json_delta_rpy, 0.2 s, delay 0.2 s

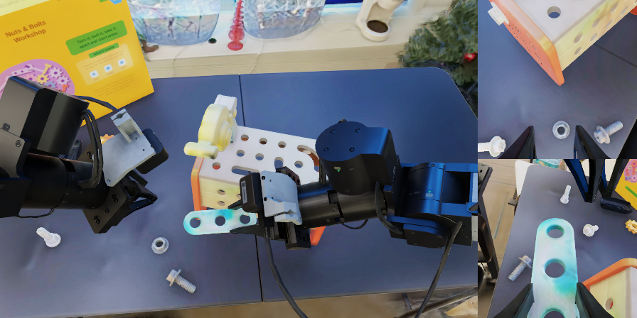R 199 44 201, 13 87 -47, 97 -2 24, 30. L 260 179 202, 31 -50 -81, -87 -49 -3, 29. Camera 15 71 631, 55 -8 -83, -12 -99 1

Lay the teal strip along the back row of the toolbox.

{"right": {"position": {"x": -2.3, "y": -20.8, "z": -6.2}, "rotation": {"roll": -0.5, "pitch": 3.0, "yaw": -3.6}, "grip": 0.21}, "left": {"position": {"x": 7.6, "y": 5.3, "z": -4.4}, "rotation": {"roll": 0.5, "pitch": 2.1, "yaw": 4.9}, "grip": 0.30}}
